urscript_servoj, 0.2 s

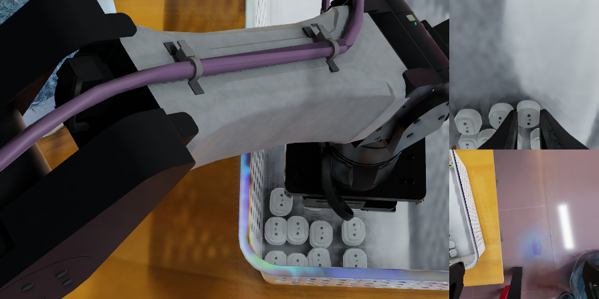R joints -12 75 90 -79 -6 -12, 273 -270 300, 45 1 -89, 2 -100 0, 90. L joints -43 119 81 -52 0 -57, 277 -30 23, 0 0 -100, 23 -97 0, 16. Camera 25 -6 770, 33 10 -94, 29 -96 0
servoj([-0.2178, 1.3033, 1.5659, -1.3841, -0.1069, -0.2139]) # right
rq_move(0) # right
servoj([-0.7551, 2.0817, 1.4173, -0.9018, -0.0009, -0.9875]) # left
rq_move(210) # left

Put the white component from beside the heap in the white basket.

servoj([-0.7418, 2.0571, 1.3818, -0.8881, 0.0011, -0.9859]) # left
rq_move(227) # left
